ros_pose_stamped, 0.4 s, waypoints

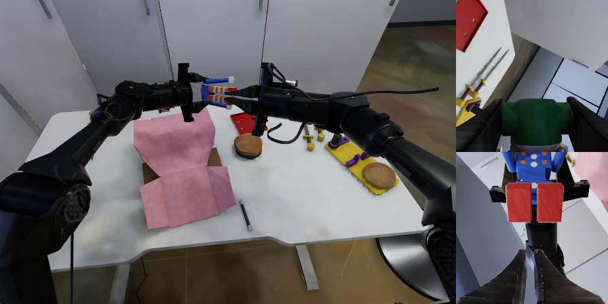R 404 -48 304, 50 85 -17, -50 13 -86, 6. L 536 8 229, 57 -75 -32, 49 0 87, 49. Camera -15 -10 607, 65 -5 -76, -7 -100 0
right_pose: {position: {x: 0.4043, y: -0.0480, z: 0.3036}, orientation: {x: -0.661, y: 0.383, z: -0.007, w: 0.645}}
right_gripper: {position: 0.0063}
left_pose: {position: {x: 0.5359, y: 0.0077, z: 0.2295}, orientation: {x: 0.703, y: 0.410, z: 0.070, w: 0.578}}
left_gripper: {position: 0.0493}

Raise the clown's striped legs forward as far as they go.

right_pose: {position: {x: 0.4288, y: -0.0361, z: 0.2900}, orientation: {x: -0.670, y: 0.376, z: -0.012, w: 0.640}}
right_gripper: {position: 0.0056}
left_pose: {position: {x: 0.5368, y: 0.0077, z: 0.2296}, orientation: {x: 0.702, y: 0.407, z: 0.069, w: 0.580}}
left_gripper: {position: 0.0066}
